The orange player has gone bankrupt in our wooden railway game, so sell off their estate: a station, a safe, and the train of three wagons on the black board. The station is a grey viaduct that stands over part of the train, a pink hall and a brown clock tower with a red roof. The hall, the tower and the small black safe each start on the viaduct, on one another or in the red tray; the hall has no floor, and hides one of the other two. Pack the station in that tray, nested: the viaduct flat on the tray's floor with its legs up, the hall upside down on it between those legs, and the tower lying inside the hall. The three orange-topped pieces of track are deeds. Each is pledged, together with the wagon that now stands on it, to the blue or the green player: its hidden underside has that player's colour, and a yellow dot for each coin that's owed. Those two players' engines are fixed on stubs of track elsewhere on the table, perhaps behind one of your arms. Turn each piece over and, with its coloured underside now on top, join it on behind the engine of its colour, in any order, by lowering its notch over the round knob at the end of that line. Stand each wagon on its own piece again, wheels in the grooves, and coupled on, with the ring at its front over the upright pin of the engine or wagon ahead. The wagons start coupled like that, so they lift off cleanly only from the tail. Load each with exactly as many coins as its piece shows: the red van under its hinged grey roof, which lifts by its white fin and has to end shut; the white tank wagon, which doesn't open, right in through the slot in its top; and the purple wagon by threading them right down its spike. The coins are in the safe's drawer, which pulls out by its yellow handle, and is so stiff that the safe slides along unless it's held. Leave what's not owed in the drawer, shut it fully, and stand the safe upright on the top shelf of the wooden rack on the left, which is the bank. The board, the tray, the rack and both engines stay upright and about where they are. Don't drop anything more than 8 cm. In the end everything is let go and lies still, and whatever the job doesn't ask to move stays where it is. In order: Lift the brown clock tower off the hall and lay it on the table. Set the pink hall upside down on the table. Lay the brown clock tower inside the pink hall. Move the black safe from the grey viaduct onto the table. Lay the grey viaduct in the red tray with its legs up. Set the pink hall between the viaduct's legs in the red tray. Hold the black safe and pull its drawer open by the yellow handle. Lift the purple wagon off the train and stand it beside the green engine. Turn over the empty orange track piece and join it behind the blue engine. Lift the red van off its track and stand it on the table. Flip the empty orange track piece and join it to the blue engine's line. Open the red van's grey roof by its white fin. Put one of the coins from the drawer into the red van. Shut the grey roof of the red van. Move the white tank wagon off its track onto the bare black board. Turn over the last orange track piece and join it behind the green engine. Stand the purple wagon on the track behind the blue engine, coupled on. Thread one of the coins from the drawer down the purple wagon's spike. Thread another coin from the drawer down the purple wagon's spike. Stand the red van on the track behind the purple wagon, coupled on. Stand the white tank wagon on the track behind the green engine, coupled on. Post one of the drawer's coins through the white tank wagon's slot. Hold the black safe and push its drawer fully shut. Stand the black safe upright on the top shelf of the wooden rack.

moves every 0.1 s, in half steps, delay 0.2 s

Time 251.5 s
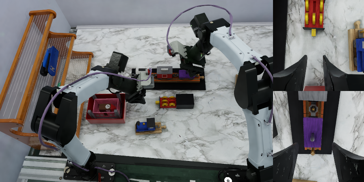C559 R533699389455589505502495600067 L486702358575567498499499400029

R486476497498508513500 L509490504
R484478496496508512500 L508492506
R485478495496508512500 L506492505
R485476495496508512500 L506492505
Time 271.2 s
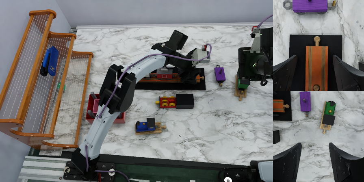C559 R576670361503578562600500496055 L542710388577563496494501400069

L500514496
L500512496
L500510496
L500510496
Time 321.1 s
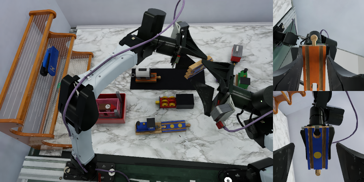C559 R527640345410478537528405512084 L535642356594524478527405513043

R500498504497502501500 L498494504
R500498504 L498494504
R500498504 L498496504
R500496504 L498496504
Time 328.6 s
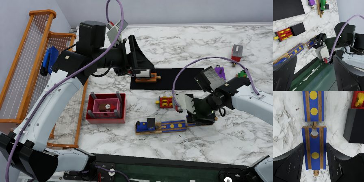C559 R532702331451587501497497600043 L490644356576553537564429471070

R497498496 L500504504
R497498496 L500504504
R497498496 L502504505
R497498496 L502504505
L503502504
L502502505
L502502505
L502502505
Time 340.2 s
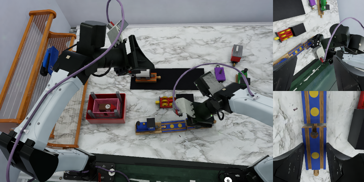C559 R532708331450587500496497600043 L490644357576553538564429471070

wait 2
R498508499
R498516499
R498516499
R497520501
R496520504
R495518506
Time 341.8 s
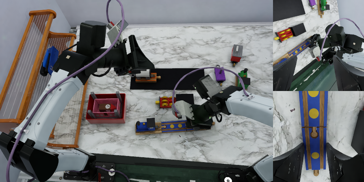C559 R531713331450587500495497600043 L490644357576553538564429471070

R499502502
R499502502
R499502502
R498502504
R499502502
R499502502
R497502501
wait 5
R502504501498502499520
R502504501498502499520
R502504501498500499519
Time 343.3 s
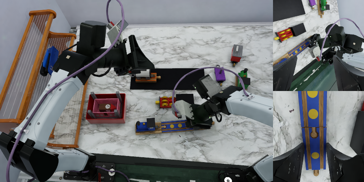C559 R531713331450587500495497600043 L490644357576553538564429471070

hold
hold
hold
hold
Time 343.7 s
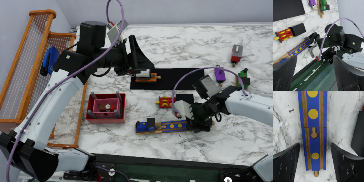C559 R531714331450587500495498600062 L490644357576553538564429471070

R504472502502500501500
R506446505505498503500
R511422501
R511400501504498506500
R521408533504518500496
R536430558500538491500
R546452595504560488491
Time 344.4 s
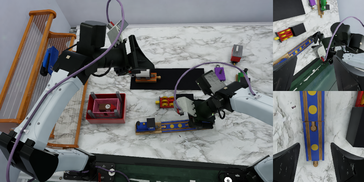C559 R533704333449586502496495600061 L490644357576553538564429471070

R551466622507576486494
R557472632510586489490
R558468639515590492494
R562460643520592496491
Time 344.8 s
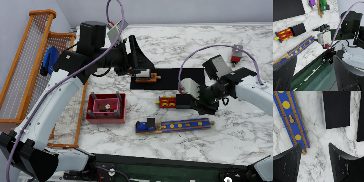C559 R539699347456588516525495597052 L490644357576553538564429471070

R567454648523594498494
R570452645524594501490
R574452638526594502493
R580448634529596505491
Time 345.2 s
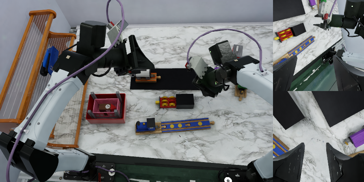C559 R548697366469588537562489578041 L490644357576553538564429471070

R586444635531596509495
R591440631535596511490
R593436627537594512493
R606430627543598517495
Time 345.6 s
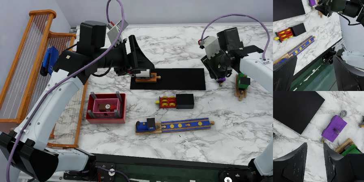C559 R559694383486584553588486545031 L490644357576553538564429471070

R620422632548606520500
R628424629552604522500
R630426624555602521500
R591466595542572514500
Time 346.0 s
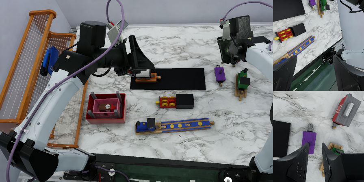C559 R575689399508575566599490500027 L490644357576553538564429471070

R553502572529544508500
R523506547521522504500
R507492535516512499500
R509478522514512498500
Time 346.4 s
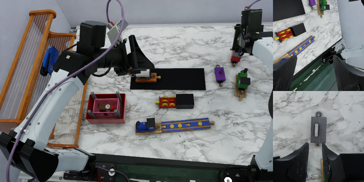C559 R586691409521569569596497473027 L490644357576553538564429471070

R512474515513512497500
R512476513511512496500
R512476513511512496500
R512476513511512496500
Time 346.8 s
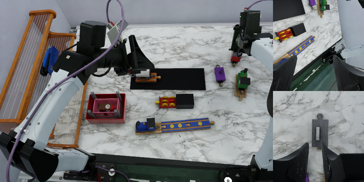C559 R586692410521569570596498472027 L490644357576553538564429471070

R512476513509512496500
R512476513510510494500
R513476513510510494500
R512476513510510494500
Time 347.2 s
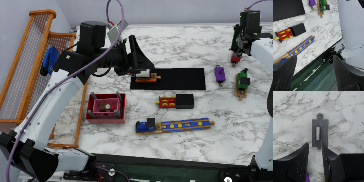C559 R586692410522568570596499472027 L490644357576553538564429471070

R512476513510510494500
R512476513510510494500
R512476513510510494500
R512476513510510494500
R509476513511508496500
R504478513510506498500
R499482511507504499500
R498486508
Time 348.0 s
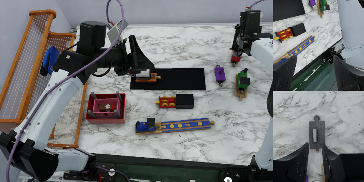C559 R588691411526567570595497468027 L490644357576553538564429471070

R496486507
R495486506
R495486506
R495486506
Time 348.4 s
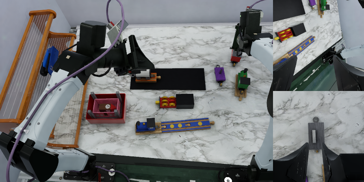C559 R588690411527566570594497467027 L490644357576553538564429471070

R495486506
R495486506
R495488506
R496488507
R496486507
R497488505
R500502513504498497500
R504512520504496496500
R505522525503496495500
R506524519501496494500
R505524516500496496500
R506516514
R506514514
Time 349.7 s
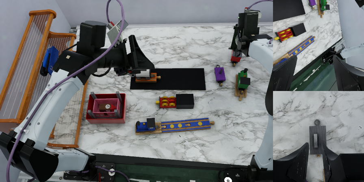C559 R588694413527565571595496468027 L490644357576553538564429471070

R507518513
R508522511
R509522509
R510516507
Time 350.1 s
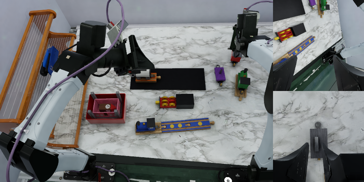C559 R588695415527564572595497468027 L490644357576553538564429471070

R509510504
R508506502
R506506501
R507506499
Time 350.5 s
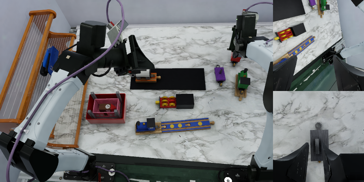C559 R588697416527564572595496468027 L490644357576553538564429471070

R506506501
R505508498
R504508500
R504508500
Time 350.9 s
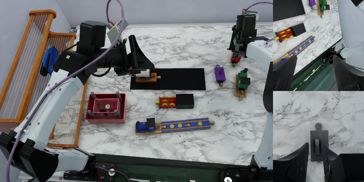C559 R588697416527564572595496469027 L490644357576553538564429471070

R504508500
R505508498
R504506500
R503506499
R503506499
R503506499
R505506498
R505506498
R504506500
R503506499
R500502500
R497498501500500500500
R497498501500500500474
R502498501500500500474
R504498500500500500484
R504498500500500500495
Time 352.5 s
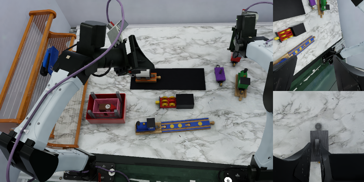C559 R588697416527564572595496469006 L490644357576553538564429471070

R504498500500500500495
R502498501500500500495
R502486501508500515495
R502472501516498530495
R503470499520496546495
R503468495523496556495
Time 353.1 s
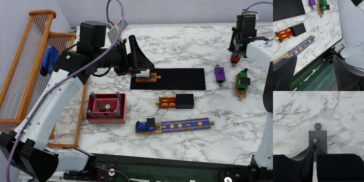C559 R588697416525564573595498469006 L490644357576553538564429471070

R496468494524494559495
R491466496525492562495
R485466495525490562495
R482468495527488563495
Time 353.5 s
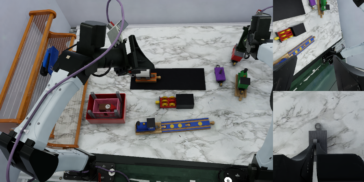C559 R593696416512562578592523467006 L490644357576553537564429471070

R479478494524488564495
R479486494521488564495
R479486492521488564495
R477486493521486564495
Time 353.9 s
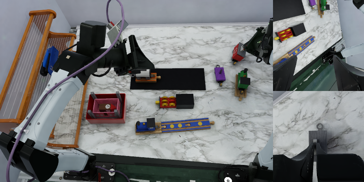C559 R597695415498555584581550470006 L490644357576553537564429471070

R481490493521486564495
R486496493521488564495
R492500489520488564495
R492502489520490562495
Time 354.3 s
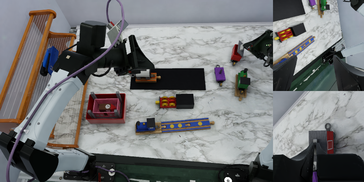C559 R597694414482543588564573478006 L490644357576553537564429471070

R490504488520488562495
R491504487519490561495
R494506486520490559495
R496508485518492558495
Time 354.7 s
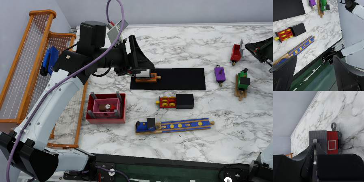C559 R598694414470526592540591487006 L490644357576553537564429471070

R497504487519490556495
R498500490518490554495
R496498491512492538495
R493496492509494522495
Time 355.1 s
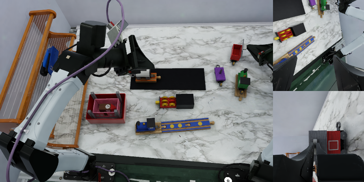C559 R600695414465508593515599497006 L490644357576553537564429471070

R495502493502496510495
R497508492499498506495
R496508494
R495508493
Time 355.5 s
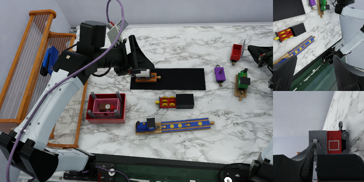C559 R601695413465503593506600500006 L490644357576553537564429471070

R493508492
R493508492
R493508492
R493508492
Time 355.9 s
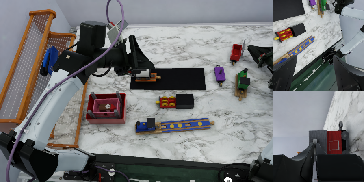C559 R601695413465502593505600500006 L490644357576553537564429471070

R493508492
R493508492
R494508495
R496508496
R496508496
R497506496
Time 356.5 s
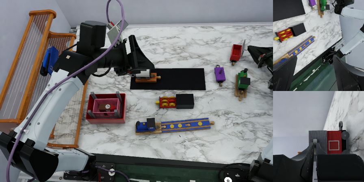C559 R601695413465502594505600500006 L490644357576553537564429471070

R496508496
R496506496
R496506496
R496508496
R496506496
R496506496
R496506496
R496504498
R497498501500500500495
R499498502500500500521
R500498500500500500521
R500498500500500500518
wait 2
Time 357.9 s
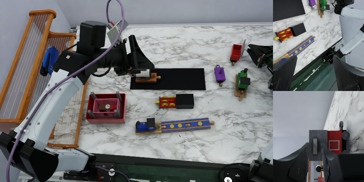C559 R601695413465502593505600500025 L490644357576553537564429471070

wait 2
R504482488504500497500 L471512495507494513500
R506466479506498496500 L442526486515490523500
R516454450506498496500 L404538477528484539500
R524436429508498497500 L378544466536480549500
R515402447508496488500 L378542467537480550500
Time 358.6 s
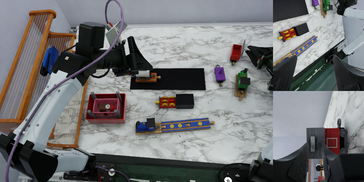C559 R600698410464504593504600498025 L485647356571557542570435471070

R497376479510494480500 L387544475533482550500
R441374537505488462500 L422540490521486538500
R391392575496484451500 L453534501511492528500
R347426591489478438500 L478522504504496515500
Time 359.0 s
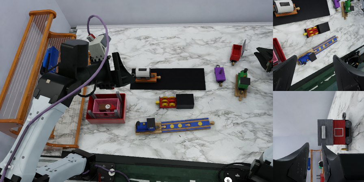C559 R604685404465503594509600500025 L469650350555560558583455467070

R328454584483476431500 L490514506503498508500
R328488548479476422500 L494512504502498505500
R336506523479474418500 L494512504
R340512489481468410495 L494510504
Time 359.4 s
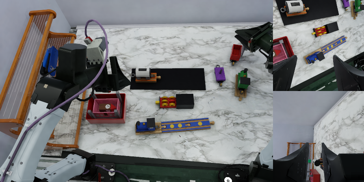C559 R575675418451517586536593503025 L467651350552561560585459467070

R339508464487460406495 L495508502
R347512434490450401500 L495508502
R354516413490442399500 L495508502
R375516392495434399500 L496508503
